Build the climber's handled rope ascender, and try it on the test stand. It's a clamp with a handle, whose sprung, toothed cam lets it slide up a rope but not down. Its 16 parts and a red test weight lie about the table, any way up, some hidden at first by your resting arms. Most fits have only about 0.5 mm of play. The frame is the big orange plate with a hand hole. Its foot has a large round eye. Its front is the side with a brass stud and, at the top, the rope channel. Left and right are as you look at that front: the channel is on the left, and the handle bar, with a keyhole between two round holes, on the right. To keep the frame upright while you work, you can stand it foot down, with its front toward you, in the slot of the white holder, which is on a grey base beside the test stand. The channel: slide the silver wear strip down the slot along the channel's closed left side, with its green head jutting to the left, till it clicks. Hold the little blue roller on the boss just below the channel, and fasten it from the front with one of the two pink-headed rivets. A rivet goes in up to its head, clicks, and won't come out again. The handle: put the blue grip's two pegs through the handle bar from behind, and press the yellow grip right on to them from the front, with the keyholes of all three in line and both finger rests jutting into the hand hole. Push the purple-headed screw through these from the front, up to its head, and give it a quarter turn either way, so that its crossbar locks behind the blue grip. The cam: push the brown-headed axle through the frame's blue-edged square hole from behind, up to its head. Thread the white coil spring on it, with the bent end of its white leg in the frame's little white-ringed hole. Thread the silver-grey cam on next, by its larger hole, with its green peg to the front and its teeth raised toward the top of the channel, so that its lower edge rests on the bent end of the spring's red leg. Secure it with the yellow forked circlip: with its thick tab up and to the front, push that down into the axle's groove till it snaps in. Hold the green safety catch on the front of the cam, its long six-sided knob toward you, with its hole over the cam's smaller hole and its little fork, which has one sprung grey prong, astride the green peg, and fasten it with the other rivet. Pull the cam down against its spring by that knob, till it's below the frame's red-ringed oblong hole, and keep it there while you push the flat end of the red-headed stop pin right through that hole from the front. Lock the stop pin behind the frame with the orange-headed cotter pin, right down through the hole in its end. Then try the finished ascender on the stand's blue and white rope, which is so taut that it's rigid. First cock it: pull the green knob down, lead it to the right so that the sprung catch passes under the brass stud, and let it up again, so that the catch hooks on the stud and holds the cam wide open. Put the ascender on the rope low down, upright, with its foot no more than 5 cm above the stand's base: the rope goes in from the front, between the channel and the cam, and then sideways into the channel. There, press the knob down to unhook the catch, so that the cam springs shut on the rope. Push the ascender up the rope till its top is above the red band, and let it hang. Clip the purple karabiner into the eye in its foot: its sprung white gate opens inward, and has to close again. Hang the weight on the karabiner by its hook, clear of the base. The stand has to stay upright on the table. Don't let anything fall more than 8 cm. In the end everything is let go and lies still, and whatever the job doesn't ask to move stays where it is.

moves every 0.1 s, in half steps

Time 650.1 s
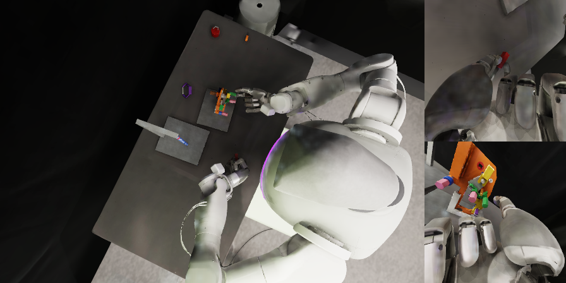C584 R529740328401497514505401515039e651701336 L529758259505560580600495497011e499666175

R521502507 L500494512514510514491
R525502507e526488489 L500492514520512519491
R518502504e522498483 L501492510515510512491
R516504498496498501500 L500492512515510512491
R519502496492498501500 L498492516520514519491
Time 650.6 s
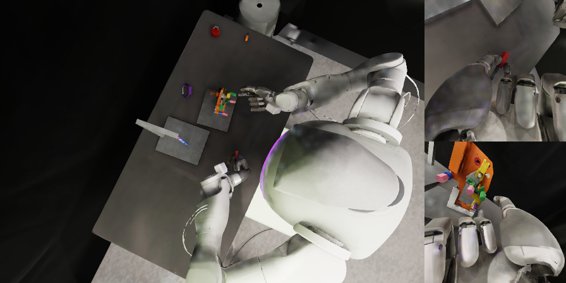C584 R534740329401497513505401516039e656698335 L529757262505549587599510488011e500666174

R516504488488498500500 L500492516521516521491
R513504481484496502500e518494488 L500490518521516521491
R509504477481494504500e516498488 L500490518521516521491
R505504474479494503500 L500490518521516521491
R503504474479494503500 L500490516521518521491
